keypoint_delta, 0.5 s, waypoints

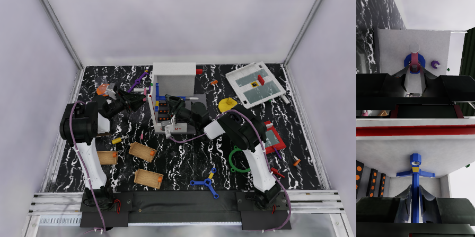R -61 829 602, -87 1 50, 0 -100 1, 18. L -174 828 608, 76 1 65, 0 -100 2, 28. Camera 959, -1 86 52, 100 1 0

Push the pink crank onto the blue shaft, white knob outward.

R491500495500482501500518500 L503499499503477496503522496
